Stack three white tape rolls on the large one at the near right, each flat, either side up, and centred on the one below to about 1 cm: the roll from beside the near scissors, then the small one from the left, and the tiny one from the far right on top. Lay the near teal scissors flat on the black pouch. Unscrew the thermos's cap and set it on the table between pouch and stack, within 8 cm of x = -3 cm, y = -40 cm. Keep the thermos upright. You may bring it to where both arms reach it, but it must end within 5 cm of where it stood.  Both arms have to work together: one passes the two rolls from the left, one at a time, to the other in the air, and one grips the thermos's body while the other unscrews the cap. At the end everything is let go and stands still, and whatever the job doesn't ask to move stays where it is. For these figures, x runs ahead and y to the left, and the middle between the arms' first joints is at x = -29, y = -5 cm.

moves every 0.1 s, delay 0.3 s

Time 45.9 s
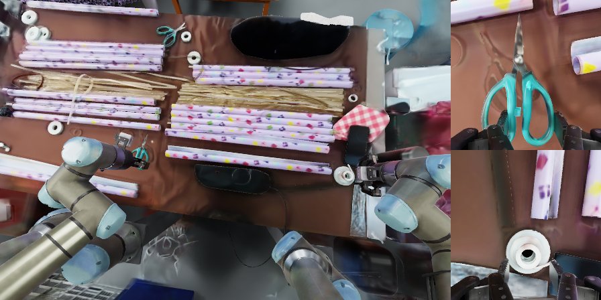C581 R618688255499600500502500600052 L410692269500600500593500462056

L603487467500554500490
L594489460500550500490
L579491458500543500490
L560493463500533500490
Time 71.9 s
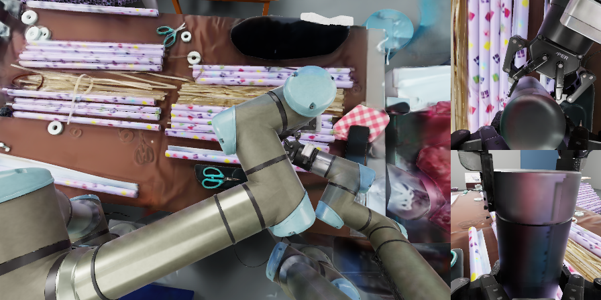C581 R530671286419537546549500587066 L531650285500600499497499400067

L500500503501448500490
L500500504501448500490
L499500504501448500490
L499500504501448500490
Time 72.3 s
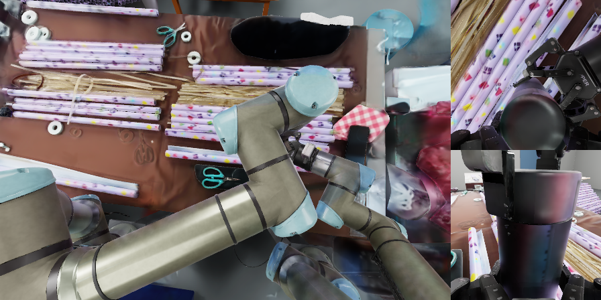C581 R530671287419537546549500587066 L531650284500600499553499415067

L498500504501448500490
L498499504501467500490
L498499504501486500490
L498496504
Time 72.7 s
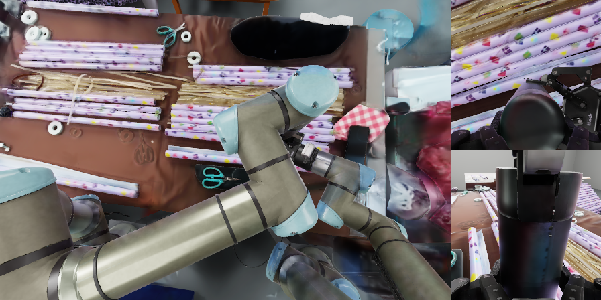C581 R530671287419537546549500587066 L532650284500600499594500466067

L498494504
L498488504
L498485503
L499481502
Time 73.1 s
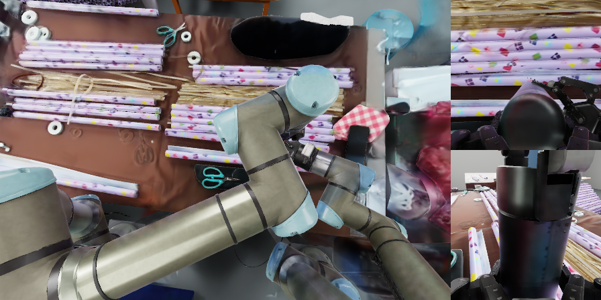C581 R530671287419537546549500587066 L532649284500600500599500486067

L499481502
L500482502
L499488502
L500494501
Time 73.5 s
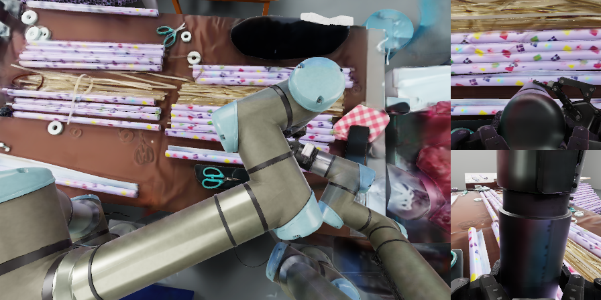C581 R530671287419537546549500587066 L531646285500600500599500486067

hold
hold
hold
hold
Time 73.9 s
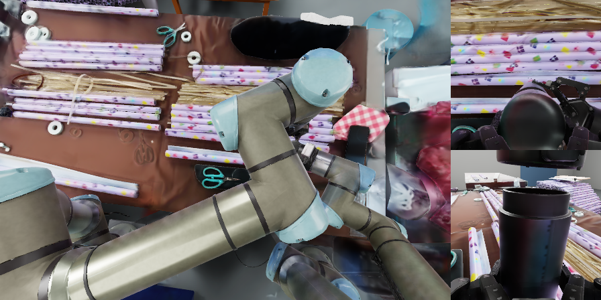C581 R530670287419537546549500587066 L531641285500600500599500486067

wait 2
R506500502500501500490
R523501508500505500490
R548501516500511500490
R574502521500517500490
R595503521500521500490
R612504516500525500490
R624504507499528500490
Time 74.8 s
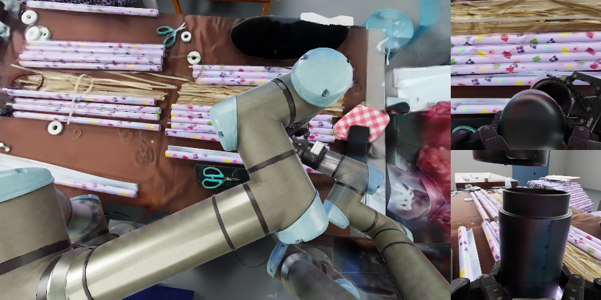C581 R537671289422537550554500584066 L531641285500600500599500486067

R631504496499529500490
R631505483499529501490
R626505472500529500490
R617504463500528500490
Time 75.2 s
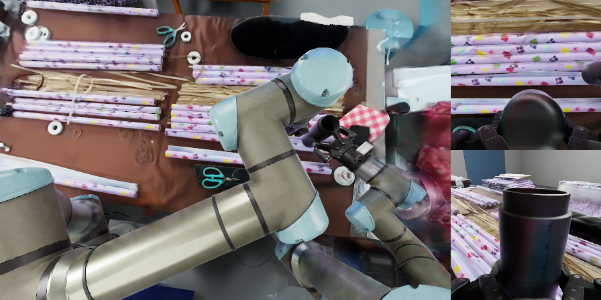C581 R582671295444537574580500560066 L531641285500600500599500486067

R601503458500525500490
R582503459500520501490
R560503465500515501490
R536503477500509500490
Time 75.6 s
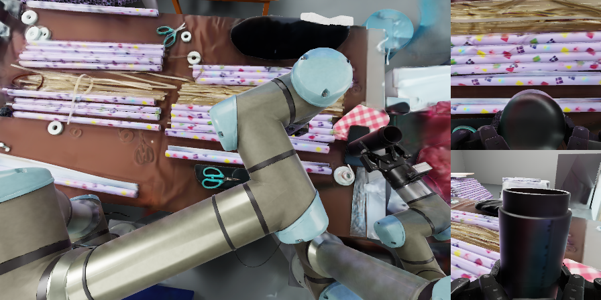C581 R628673285474538589596500528066 L531641285500600500599500486067

R516501490500504500490
R504501498
hold
hold
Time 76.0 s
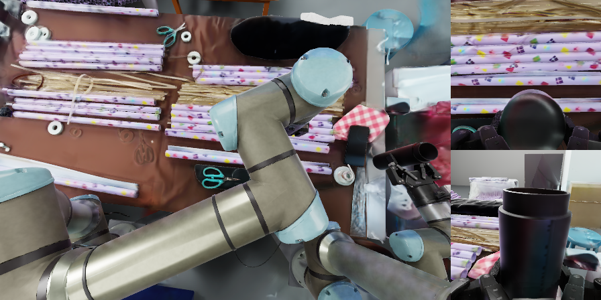C581 R648673274490537592599500511066 L531641285500600500599500486067

hold
R500507500
R500513500
R499517500
R499517500
R499517500
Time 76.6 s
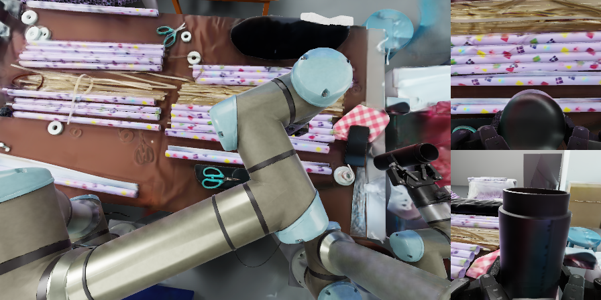C581 R649675274490537592599500510066 L531641285500600500599500486067

R499513500
R499511500
R499510500
R499510500
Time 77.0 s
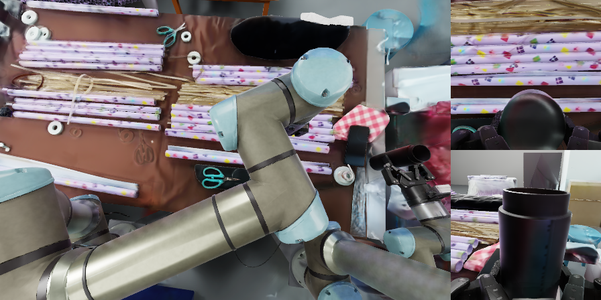C581 R649681274490537592599500510066 L531641285500600500599500486067

R498507500
R499504500500500500522
R499502500500500500522
R499501500500500500522
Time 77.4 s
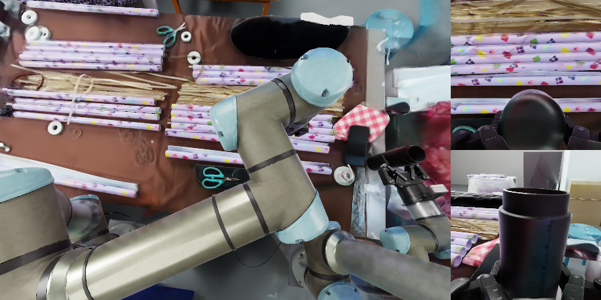C581 R649684274490537592599500510066 L531641285500600500599500486067

R499501500500500500515
R499498495
R500494490
R501490486
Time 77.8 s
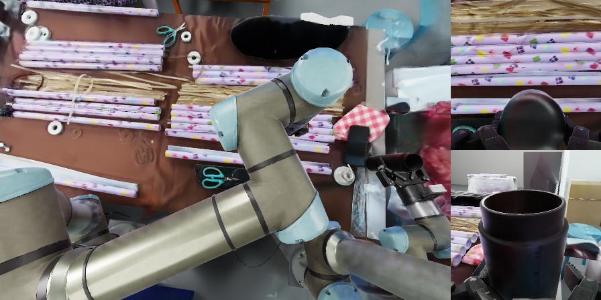C581 R649685274490537592599500510086 L531641285500600500599500486067

R502490486
R501491486
R502491486
R502491486
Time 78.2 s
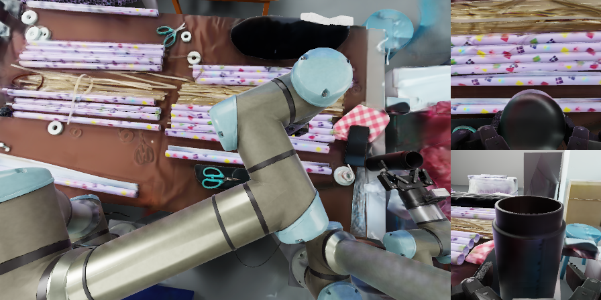C581 R649682270490537592599500511088 L531641285500600500599500486067

R502491487
R502494492
R501497497
hold
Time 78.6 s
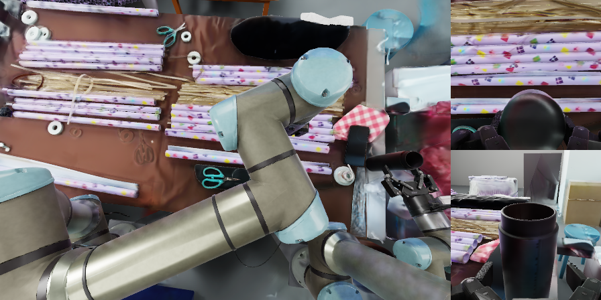C581 R649679265490537592599500510088 L531641285500600500599500486067

hold
R508499492500503500500
R528497473500508500500
R550495447500515500500
R562492426499520500500
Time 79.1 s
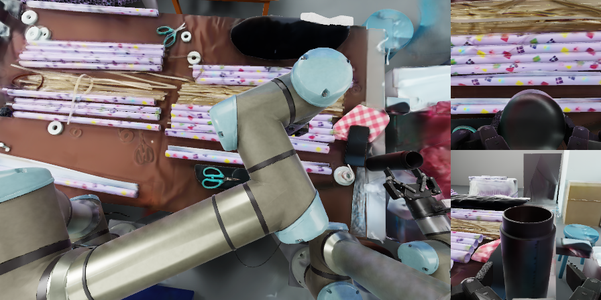C581 R650678264491537592599500510088 L531641285500600500599500486067

R559491417499522500500
R547491424500520500500
R530494447500513500500
R513497475500506500500
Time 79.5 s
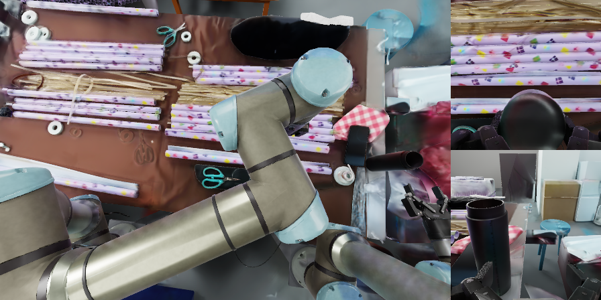C581 R667676244508538592600500491088 L531641285500600500599500486067

R503499493
hold
hold
hold
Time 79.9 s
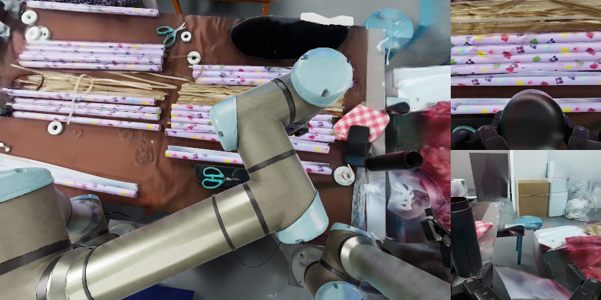C581 R677674227522538590597500476088 L531641285500600500599500486067

L518515487
L560555449500502500490
L603605396499503500490
L577585415499503501490
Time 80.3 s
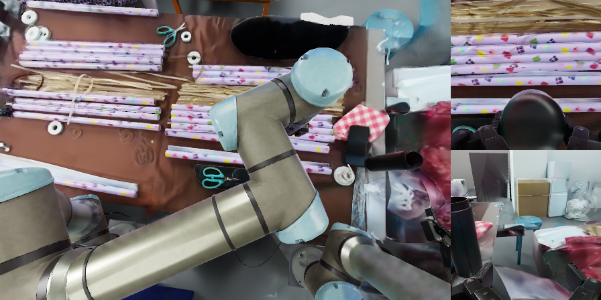C581 R677674227522538590597500476088 L532641285500600500599500486067

L570594397500502501490
L559596389500503501490
L549583401
L521549443
